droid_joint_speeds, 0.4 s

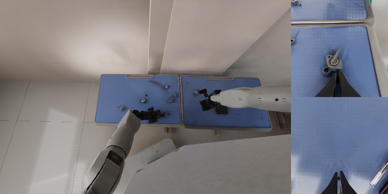R joints -5 -65 65 85 -97 -26 -26, 249 -451 29, 1 -2 -100, -13 -99 2, 4. L joints 19 3 -61 -34 -8 -36 48, 325 -170 6, -30 -84 -45, -92 38 -9, 5. Torso joints -47. Base. Head -26 70. Camera 180 29 975, 31 -15 -94, -43 -90 0

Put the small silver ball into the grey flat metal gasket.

[0.07, 0.00, 0.12, 0.21, 0.63, 0.53, -0.01, 1.00, 0.00, 0.00, 0.00, 0.00, 0.00, 0.00, 0.00, 0.97, 0.000, 0.000, 0.000, 0.000, 0.00, 0.00]
